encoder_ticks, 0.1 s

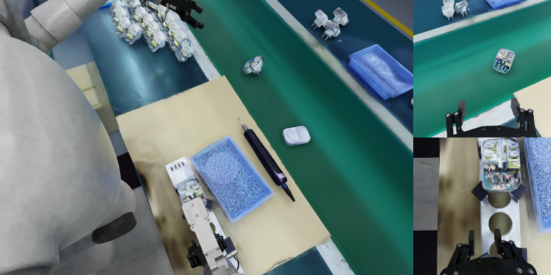R joints 80 88 -125 -131 23 18 35, 180 -177 76, -3 50 -87, 100 3 -2, 30. L joints 8 44 -24 -96 -19 38 -48, 466 435 194, 77 -29 -57, -37 -93 -3, 71. Camera 170 -223 701, 21 42 -88, 90 -44 0
2959,3053,629,557,2311,2253,2445,30,2144,2551,1770,950,1832,2485,1507,71

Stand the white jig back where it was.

3019,3140,692,563,2310,2230,2581,30,2144,2551,1770,950,1832,2485,1507,71
